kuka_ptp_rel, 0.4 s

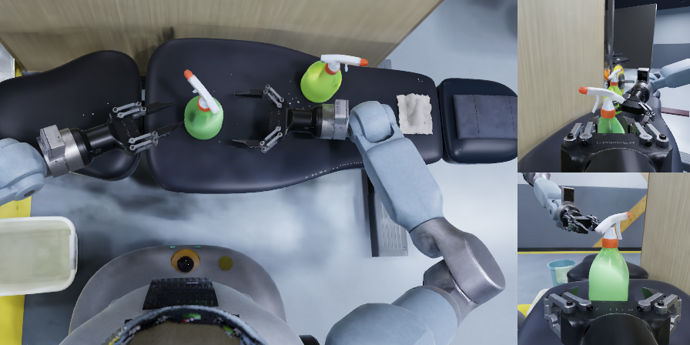R joints -35 41 -13 75 43 18 -65, 438 -107 67, 9 97 -20, 100 -9 1, 103. L joints 2 -24 69 -110 -58 -22 10, 416 15 149, 41 -90 -17, -91 -41 0, 39. Camera 140 0 986, 19 -17 -97, -3 -99 16

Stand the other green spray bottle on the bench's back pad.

R: PTP_REL {A1 -0.80, A2 -0.62, A3 2.07, A4 0.01, A5 0.55, A6 -1.10, A7 -1.89}
R: GRIP(103.4)
L: PTP_REL {A1 -0.29, A2 1.92, A3 0.00, A4 -1.13, A5 -0.27, A6 -0.15, A7 0.88}
